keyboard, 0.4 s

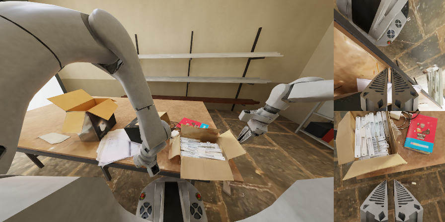R 472 444 451, -18 98 13, 34 -7 94, 21. L -164 548 363, -35 88 32, -75 -5 -66, 11. Base. Camera 566, 0 45 89, 100 0 0

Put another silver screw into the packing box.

L> d1 s1 x11
